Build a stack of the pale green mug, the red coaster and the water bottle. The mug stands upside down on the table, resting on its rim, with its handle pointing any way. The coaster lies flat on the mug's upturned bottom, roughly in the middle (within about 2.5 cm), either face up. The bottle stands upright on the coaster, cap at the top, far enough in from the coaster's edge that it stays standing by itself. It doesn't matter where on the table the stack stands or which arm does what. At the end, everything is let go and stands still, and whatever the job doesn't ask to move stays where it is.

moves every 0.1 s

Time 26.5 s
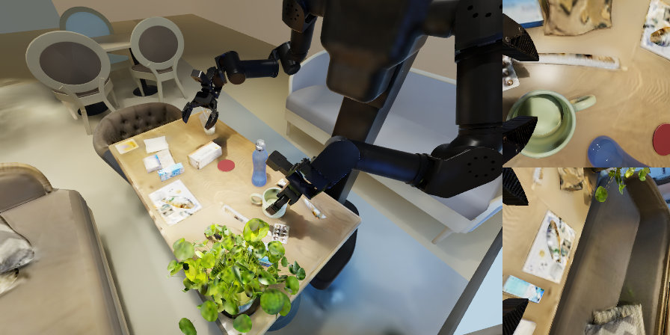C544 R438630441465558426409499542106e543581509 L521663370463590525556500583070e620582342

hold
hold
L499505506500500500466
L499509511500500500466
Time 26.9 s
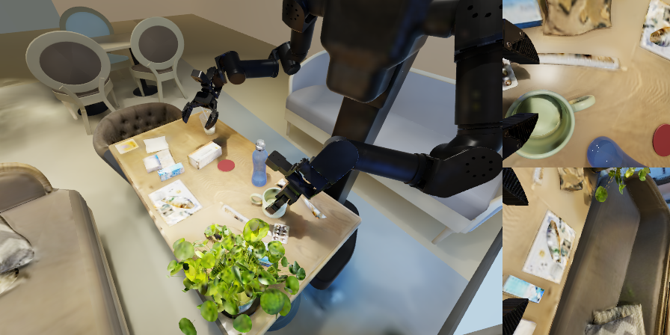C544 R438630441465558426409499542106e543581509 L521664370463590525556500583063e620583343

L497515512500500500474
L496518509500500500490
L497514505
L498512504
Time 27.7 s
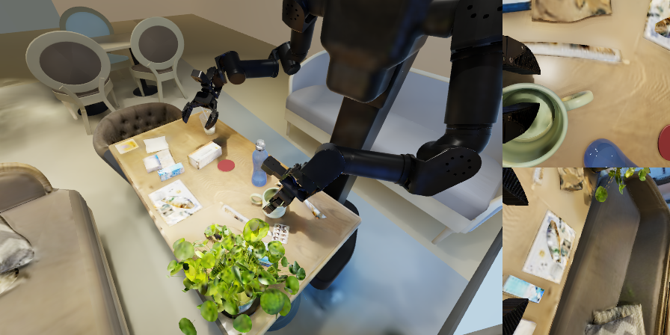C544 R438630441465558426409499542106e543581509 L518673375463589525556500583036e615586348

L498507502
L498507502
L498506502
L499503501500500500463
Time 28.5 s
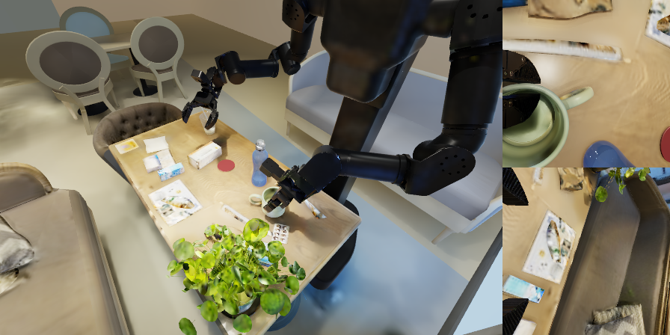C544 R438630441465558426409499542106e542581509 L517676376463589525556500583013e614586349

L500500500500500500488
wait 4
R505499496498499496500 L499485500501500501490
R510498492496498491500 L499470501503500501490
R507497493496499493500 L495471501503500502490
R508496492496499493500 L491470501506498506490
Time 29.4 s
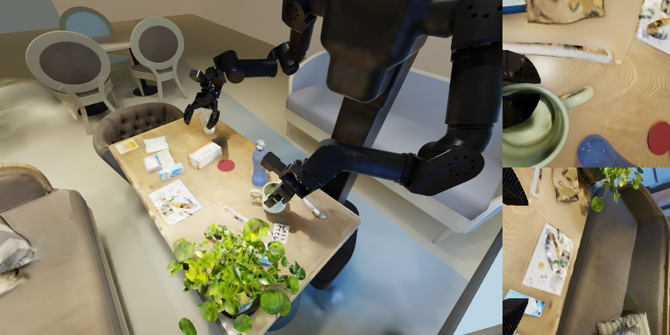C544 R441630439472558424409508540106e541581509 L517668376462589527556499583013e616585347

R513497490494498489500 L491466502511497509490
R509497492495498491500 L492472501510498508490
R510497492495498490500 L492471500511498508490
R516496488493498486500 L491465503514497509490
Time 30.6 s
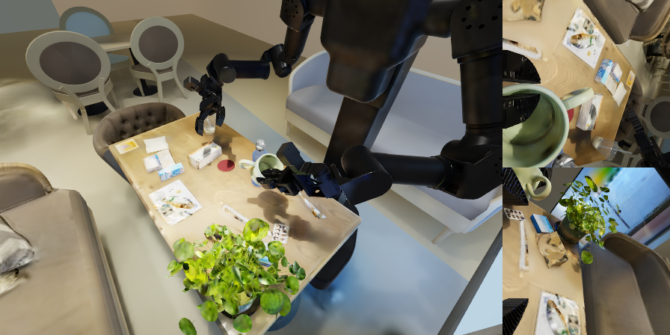C544 R458626427505542409424560524106e532582505 L508634379434551555552477583013e632584348

R516496487493497486500 L491467503514497510490
R519496485492497483500 L488464502515496511490
R518496485492497484500 L489467501515496511490
R518497485492497484500 L488469502516497511490
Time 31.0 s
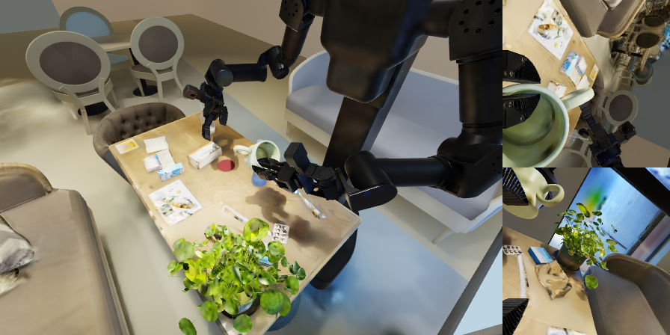C544 R466624421517529406439578513106e529583502 L504621380425528561552468579013e634587353

R518497485491497483500 L488473502516497511490
R519496485491497483500 L486478502515496511490
R519497485492497484500 L485482502516496511490
R519497485492497484500 L482493503516497510490
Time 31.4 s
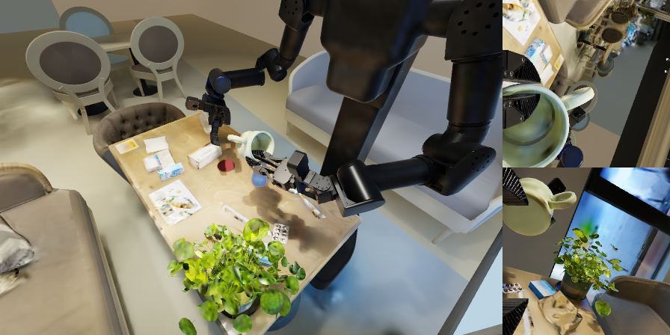C544 R474623415526511404460591500106e526585498 L498613381420501560555459573013e629590361

R519496484492497483500 L480503503515496510490
R519496484491497483500 L480511503513496509490
R518496485492497484500 L481514502511497508490
R511499491495498490500 L487510500507498505490e475500500
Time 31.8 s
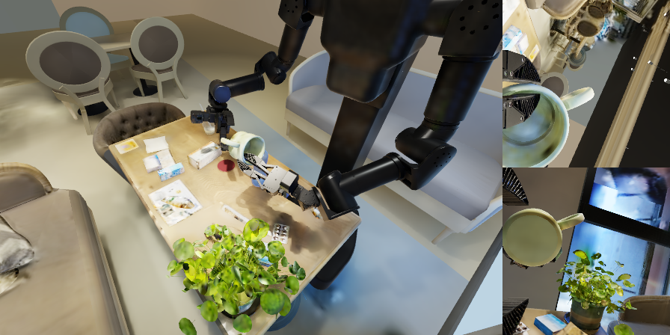C544 R482621410531494405481598488106e525586494 L491618383419481555557453568013e617593370

R509498491496498492500 L490506499505499503490e481498494
R510497490495498491500 L492506501503500503490
R511498490495498491500e496500498 L492504502504500503490
R509499492497499493500e496499500 L493502500504499503490
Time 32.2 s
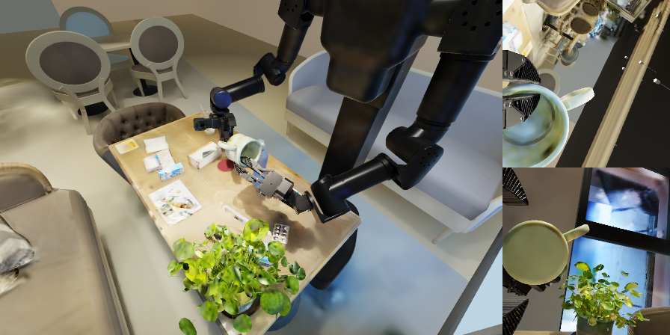C544 R485620406532484407494598481106e524587492 L488621384419475554558452565013e610592369

R506501494499499496500 L495499498502499502490
R504499494 L497497498e497497489
R504499493 L499496498e500497486
R504499493499500499500 L500499502
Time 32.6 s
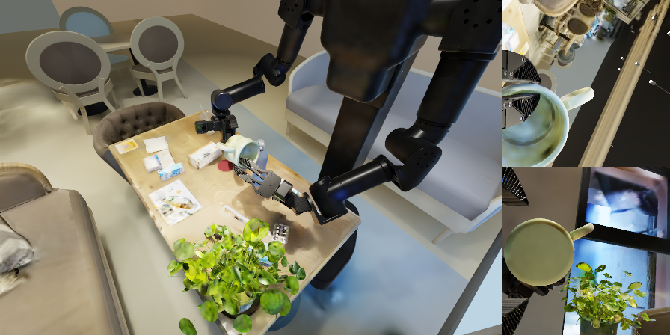C544 R487620404532483407496598481106e524587491 L487621383419474553558451565013e608592367

R503498493 L499497502
R502498495499500498500e497499501 L499496499
R501498497e496498503 L500497499
R501502500 Le500498493
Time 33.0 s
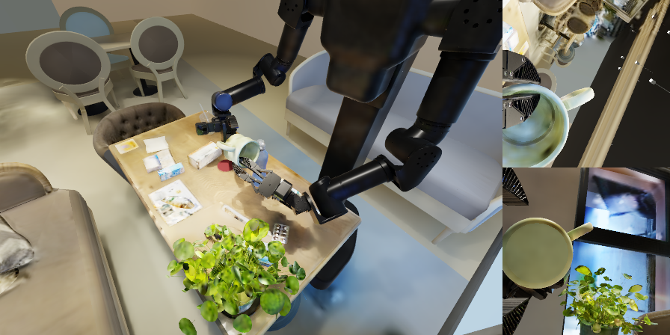C544 R488619402531481407498598479106e523587491 L487620383419474553558451565013e608592367

Le500498494
hold
hold
hold
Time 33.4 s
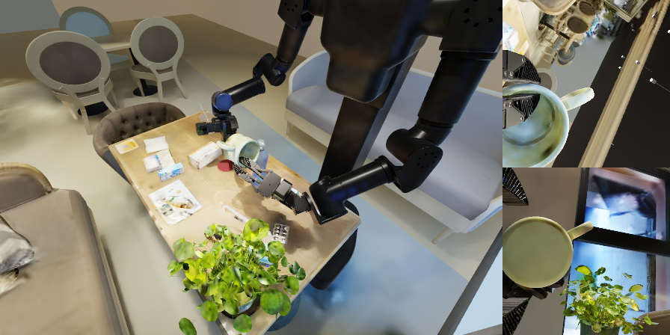C544 R488619402531481407498598479106e523587491 L487620383419474553559452565013e608591366

hold
hold
hold
hold
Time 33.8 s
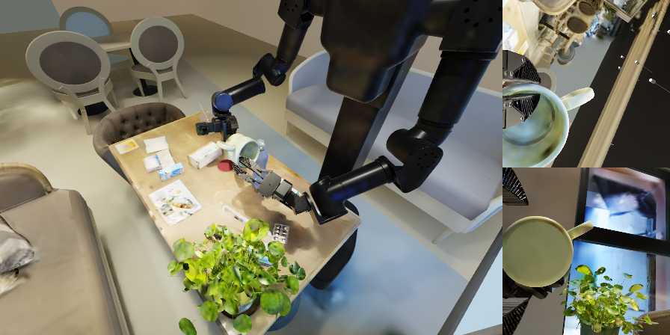C544 R488619402531481407498598479106e523587491 L487620383419474553559452565013e608591366

R500499494504500499500
R500497488508500498500
R501492484505500499500
R502492483
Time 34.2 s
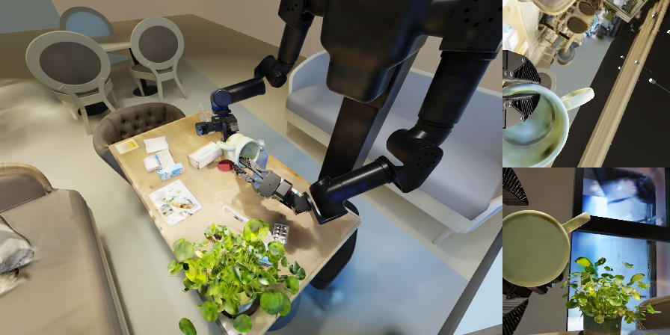C544 R489619397531488406500599488106e525588489 L487620383419474553559452565013e608591366

R502495488e499500500
R502496490e497498504
R503501492
R504500492
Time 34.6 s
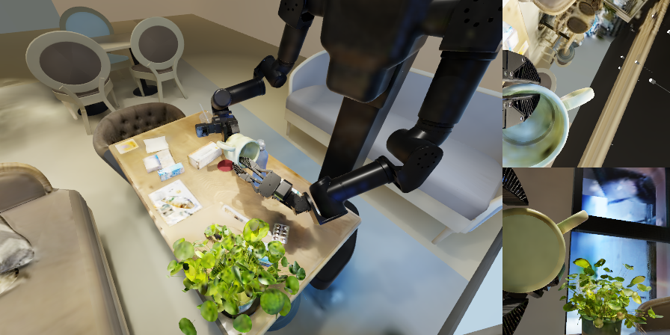C544 R490618393531488406500599487106e524588489 L487620383419474553559452565013e608591366

R503498492
R502497493e497498504
R501497494e495497506
R503502496
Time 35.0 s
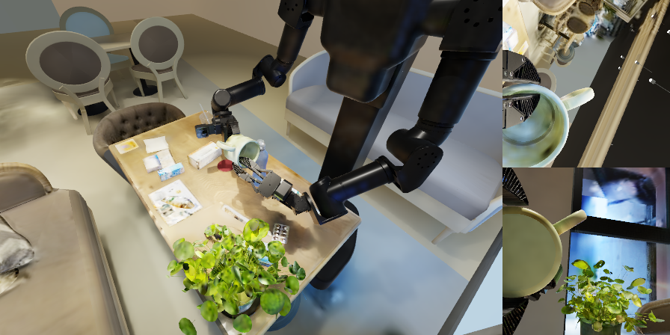C544 R491617391531488406500599487106e524588489 L487620383419474553559452565013e608591366

R504500494
R502498496500500499464
R500498498500500499464e498499503
R499499499500500500468e497498504
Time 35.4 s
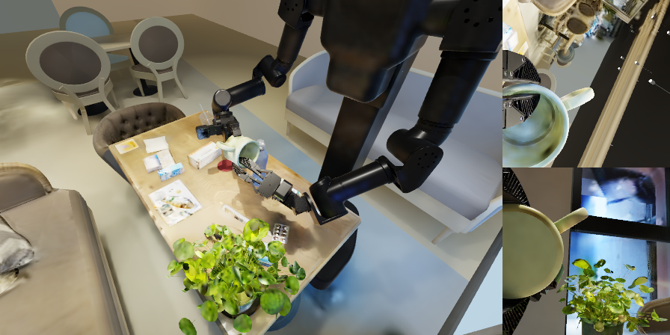C544 R491617390531488406501599487101e524588489 L487620383419474553558452565013e608591365

R500500500500500501470
R500500500500500501470
R500500500500500500470
hold
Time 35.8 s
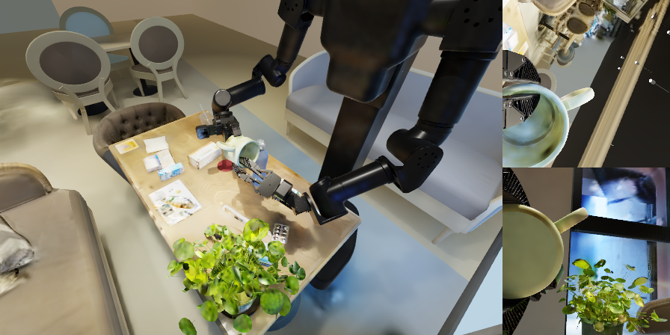C544 R491617390531488406501599487101e523587489 L487620383419474553558452565013e608591365

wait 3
L500500501500500500526
L500500501500500500526
L500500500500500500521
R500497499 L501503499500500499508
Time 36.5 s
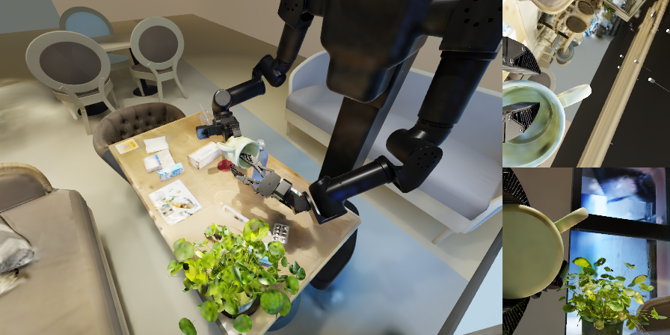C544 R491618390531489406501599488101e523587489 L487620383420473553559452565036e608591366

R500497499 L500503499
R500498500 L500502499
hold
hold
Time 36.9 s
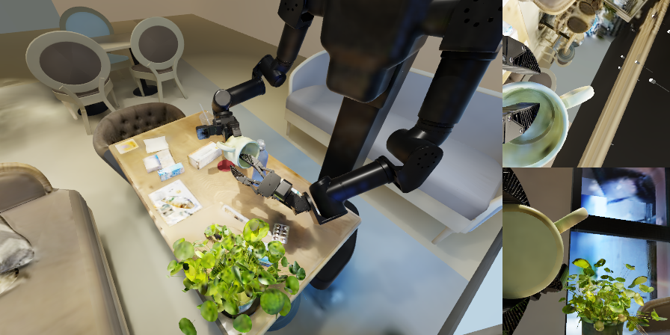C544 R491617390531488406501599488101e523587489 L487620383419474553559452565037e608591365

L507502495
L514504490
R493497504 L520508487
R486495509 L522508486499500501500
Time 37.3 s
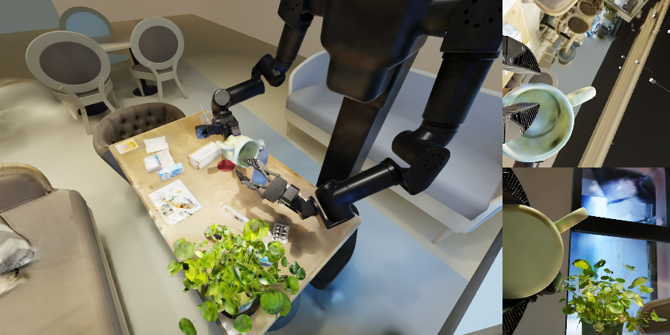C544 R490616391531488406501599487101e522587490 L493622380420474554559452565037e612591364

R482503512503498506490e479488512 L524510493494502500540
R483511512506496512490e475485514 L525513500490503499540e520497484
R489518510508495515490 L522513511487506498540e519496483
R493520507508495515490 L520514520485508498540
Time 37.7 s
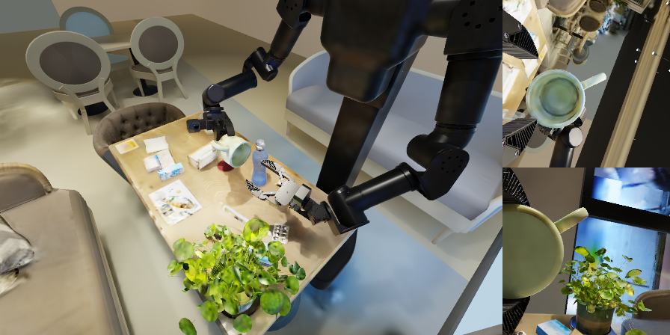C544 R484620395536499407487599494101e514582494 L502628380422483560561459568075e619590359

R495520506508494515490 L516510522485507499530
R495519506508494516490 L515512523484507498518
R495519505508494516490 L514510525484508498507
R495521505508494516490 L514509524484508499500
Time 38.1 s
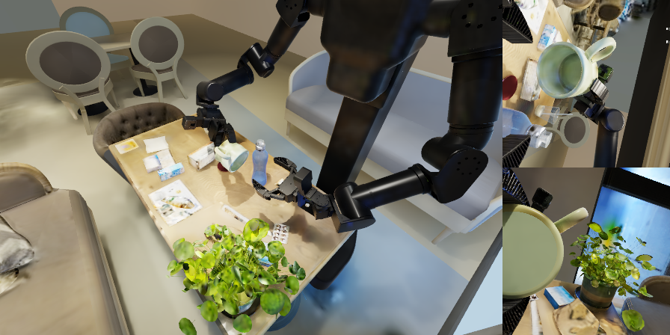C544 R482630398542521412462592504101e510579496 L509634391430503571568476569106e625588354

R495521505508494516490 L513509524484508499500
R495520505508494516490 L513510524484508498500
R495520506508494516490 L512509524484508499500
R494520506508494516490 L512508524484508499500
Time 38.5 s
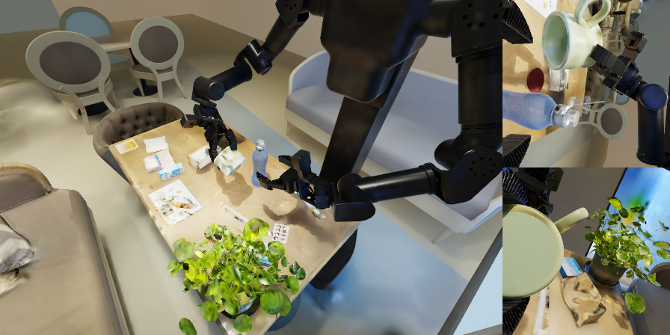C544 R479639400542541419441580510101e508577498 L514639400438524575575490565105e629586349

R495520506508495516490 L512509525485508498500
R495520505508495516490 L511508525485508499500
R496521506508494515490 L503507522490505500500
R496521506508494515490 L497506519495503500500
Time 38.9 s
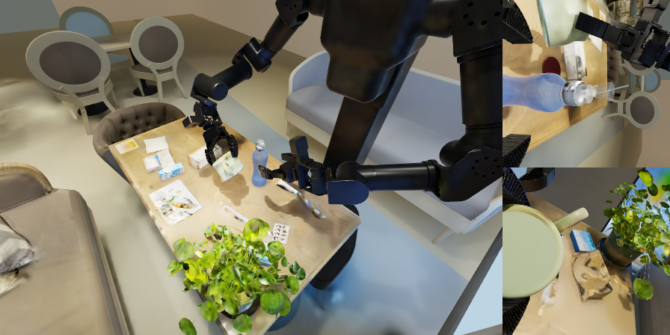C544 R477647402537559428423563513101e507575500 L517643410445538575580499559105e629585347

R495520506508494516490 L497504510
R495520506508494516490 L498500503
R495520506508494516490
R495520506508494516490
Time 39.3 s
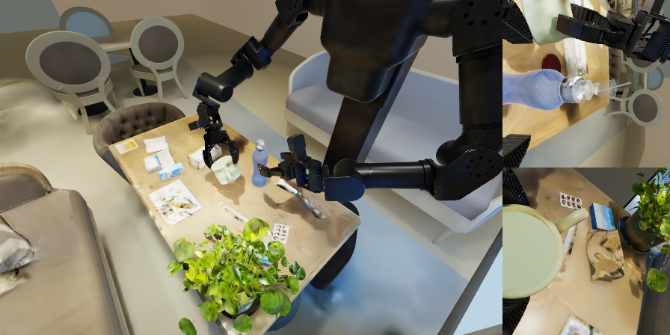C544 R474656405526575439410542512101e507574501 L516644411446539575581500559105e628585348

R496520506508494515490
R496521506508494515490
R495520505508494516490
R494519504507494516490
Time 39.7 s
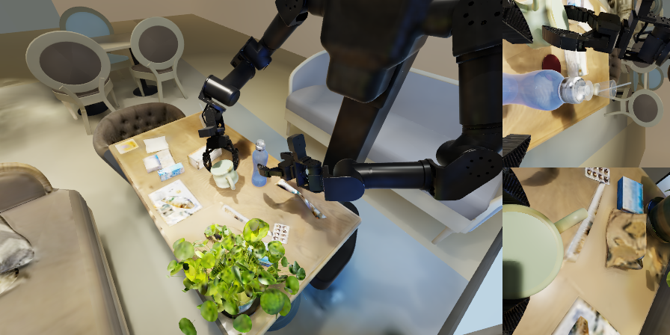C544 R472664408514585449403521509101e507574501 L516644411446539575581500559105e628585348

R495518504506495514490
R497516504505496511490
R497513502504496508490
R498510500503497506490
